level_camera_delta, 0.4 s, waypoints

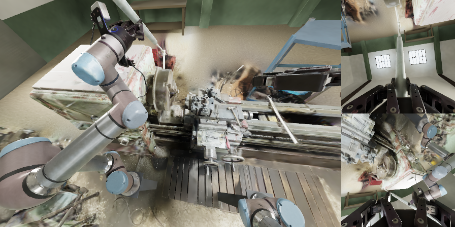R 210 194 220, -63 50 60, -78 -32 -54, 60. L -151 158 555, 29 -6 95, -95 -15 28, 30. Camera 1162, -6 83 55, 100 7 0

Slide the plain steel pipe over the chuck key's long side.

R500500500500499500501 L502512512500499500470
